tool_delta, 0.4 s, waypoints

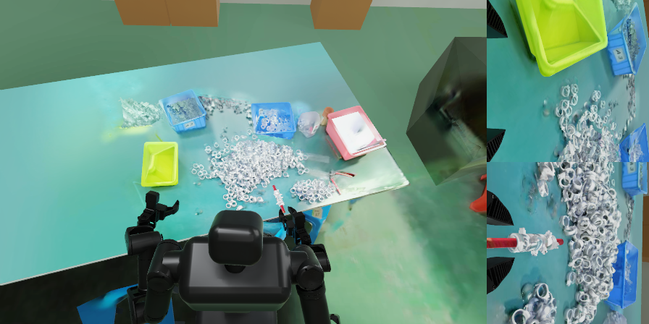R 235 1295 494, -26 47 85, 96 0 29, 37. L -336 1223 529, 22 58 79, 96 2 -28, 94. Camera 1345, 2 86 51, 100 -2 0

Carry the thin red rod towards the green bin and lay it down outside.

R479502529500499500494
